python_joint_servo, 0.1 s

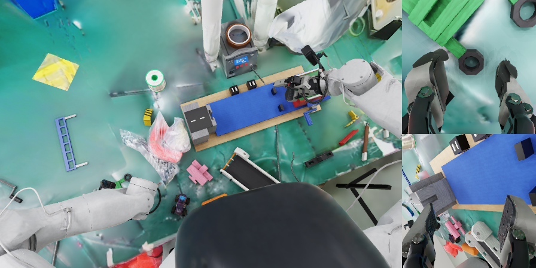R joints -5 -20 -12 -77 54 6 46, 475 -330 143, 35 60 -72, -34 -63 -70, 70. L joints 8 -46 35 -116 -123 28 64, 259 244 23, 11 23 -97, 86 -50 -2, 47. Camera 193 25 1044, 21 -5 -98, -25 -97 0
right.servo_j([-0.086, -0.350, -0.211, -1.351, 0.946, 0.106, 0.795])
right.gripper.move(0.070)
left.servo_j([0.136, -0.796, 0.607, -2.022, -2.147, 0.496, 1.111])
left.gripper.move(0.047)

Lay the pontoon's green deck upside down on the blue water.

left.servo_j([0.152, -0.804, 0.613, -1.995, -2.128, 0.491, 1.093])
left.gripper.move(0.046)
